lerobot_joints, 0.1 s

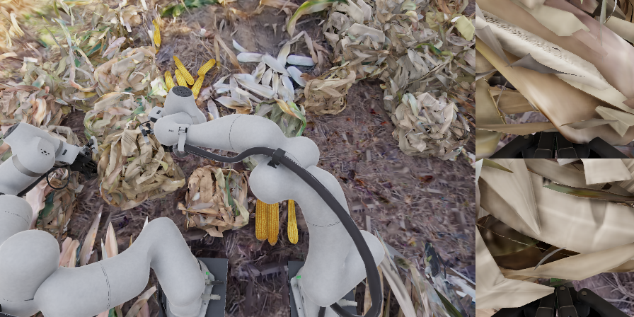R joints 36 40 17 -80 12 132 -82, 472 394 303, -10 39 -91, 83 54 14, 0. L joints -55 -53 97 -113 32 101 86, 341 615 301, 5 -43 -90, -85 -50 19, 1. Camera -154 38 1245, 53 3 -85, 4 -100 -1
{"right_j1.pos": 35.9, "right_j2.pos": 40.2, "right_j3.pos": 17.0, "right_j4.pos": -79.9, "right_j5.pos": 12.1, "right_j6.pos": 131.9, "right_j7.pos": -81.7, "right_grip.pos": 0, "left_j1.pos": -54.6, "left_j2.pos": -53.3, "left_j3.pos": 96.6, "left_j4.pos": -112.9, "left_j5.pos": 31.7, "left_j6.pos": 101.4, "left_j7.pos": 86.1, "left_grip.pos": 1}

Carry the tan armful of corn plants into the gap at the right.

{"right_j1.pos": 36.9, "right_j2.pos": 38.8, "right_j3.pos": 18.2, "right_j4.pos": -81.7, "right_j5.pos": 13.4, "right_j6.pos": 133.2, "right_j7.pos": -79.8, "right_grip.pos": 0, "left_j1.pos": -53.0, "left_j2.pos": -54.3, "left_j3.pos": 94.0, "left_j4.pos": -115.6, "left_j5.pos": 28.8, "left_j6.pos": 100.9, "left_j7.pos": 85.3, "left_grip.pos": 0}
